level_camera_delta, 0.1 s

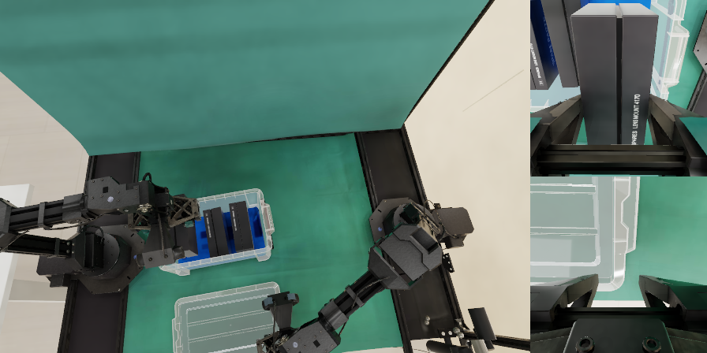R 44 931 -90, 0 100 1, 98 0 18, 41. L -228 728 185, -1 100 -1, -98 -1 -19, 53. Camera 985, -1 92 39, 100 1 0

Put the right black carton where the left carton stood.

R500500500500500500499 L498561498499500500489
